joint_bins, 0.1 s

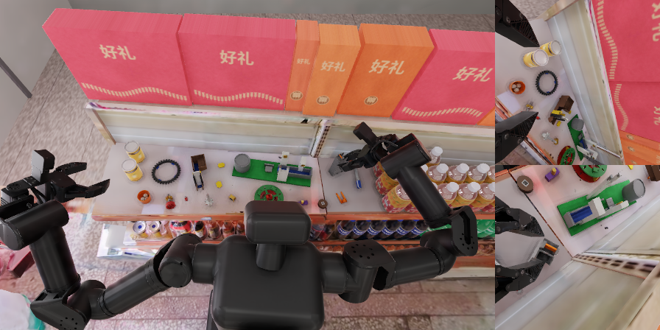R joints -62 -72 43 -112 -35 65 61, 485 -308 101, 27 42 -87, 84 -54 0, 45. L joints 40 54 97 -118 23 64 -94, 266 550 276, 71 -39 -58, -49 -87 -1, 103. Camera -167 46 1088, 53 3 -85, 8 -100 1

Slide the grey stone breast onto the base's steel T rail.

128 129 128 128 128 127 128 110 128 128 128 128 128 128 128 255
